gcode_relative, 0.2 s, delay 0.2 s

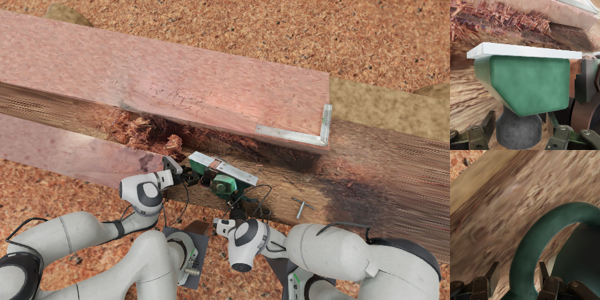R 285 95 29, 64 17 -75, 43 73 53, 51. L 357 302 45, 41 -67 -62, -43 -74 52, 66. Camera 277 147 1053, 21 5 -98, 23 -97 0

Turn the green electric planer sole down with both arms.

T1 G91 G1 X0.3 Y0.1 Z0.3 A0.0 B0.0 C0.0 S51.7
T2 G91 G1 X0.0 Y0.0 Z0.0 A0.0 B0.0 C0.0 S65.4
